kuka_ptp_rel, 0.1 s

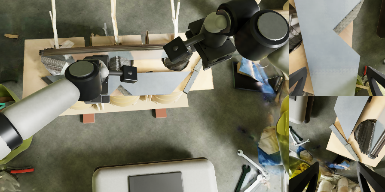R joints -44 43 -48 -116 -33 33 -98, 441 -109 171, -9 -1 -100, 94 34 -9, 55. L joints -45 44 -67 -102 -16 44 -60, 432 163 32, 2 0 -100, -100 3 -2, 89. Camera 198 81 713, 27 -7 -96, -8 -100 5

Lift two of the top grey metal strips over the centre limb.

R: GRIP(56.2)
L: PTP_REL {A1 0.29, A2 -0.24, A3 -0.06, A4 0.24, A5 -0.12, A6 0.05, A7 0.20}
